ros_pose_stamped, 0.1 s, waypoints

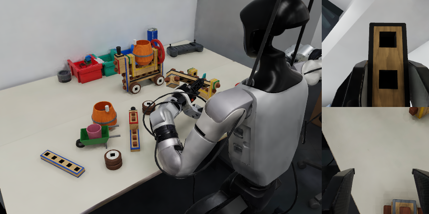R 196 -276 110, 30 71 -63, 85 -50 -15, 53. L 244 2 179, 27 -96 11, 72 12 -68, 31. Camera -325 574 625, 67 -49 -57, -59 -81 0
right_pose: {position: {x: 0.1955, y: -0.2761, z: 0.1103}, orientation: {x: -0.799, y: -0.423, z: -0.332, w: 0.269}}
right_gripper: {position: 0.0525}
left_pose: {position: {x: 0.2440, y: 0.0024, z: 0.1787}, orientation: {x: 0.179, y: 0.643, z: -0.637, w: 0.386}}
left_gripper: {position: 0.0312}

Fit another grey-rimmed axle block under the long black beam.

right_pose: {position: {x: 0.1829, y: -0.3164, z: 0.0845}, orientation: {x: -0.812, y: -0.428, z: -0.333, w: 0.215}}
right_gripper: {position: 0.0664}
left_pose: {position: {x: 0.2437, y: 0.0018, z: 0.1789}, orientation: {x: 0.179, y: 0.642, z: -0.638, w: 0.386}}
left_gripper: {position: 0.0000}
